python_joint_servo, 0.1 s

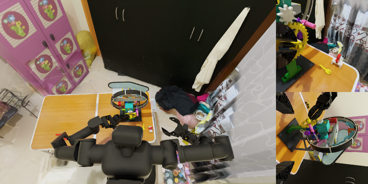R joints 11 -104 60 -113 -53 -59 5, 301 -275 328, 61 75 -26, 77 -64 0, 105. L joints -14 56 -48 -121 -42 -4 -27, 380 36 223, 42 -71 -57, -41 41 -82, 19. Camera -142 -42 1521, 52 -1 -85, 2 -100 2
right.servo_j([0.192, -1.818, 1.043, -1.974, -0.921, -1.035, 0.092])
right.gripper.move(0.105)
left.servo_j([-0.247, 0.981, -0.838, -2.107, -0.729, -0.063, -0.467])
left.gripper.move(0.019)

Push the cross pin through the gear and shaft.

left.servo_j([-0.248, 0.983, -0.835, -2.107, -0.726, -0.066, -0.464])
left.gripper.move(0.018)
